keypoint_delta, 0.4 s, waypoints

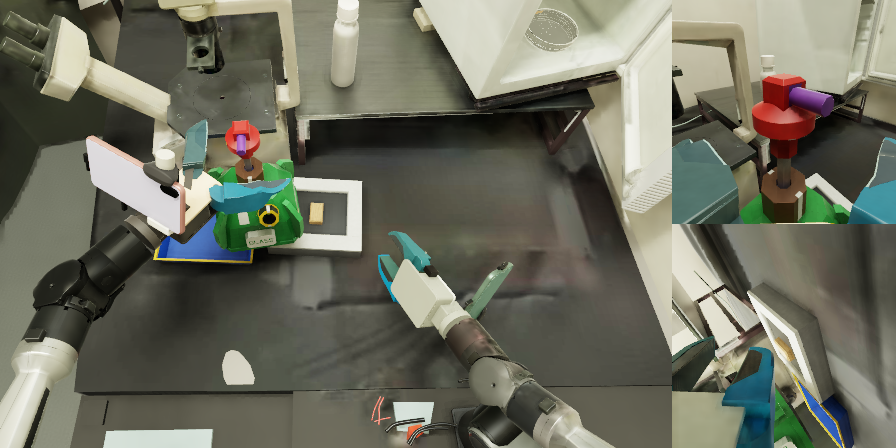R 134 733 328, -36 47 81, -27 78 -57, 31. L -106 550 402, 60 5 80, 80 0 -60, 20. Camera 846, 4 89 46, 100 -5 0

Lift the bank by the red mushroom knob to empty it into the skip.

R500500500501497502499504497 L465504496487499511496499501
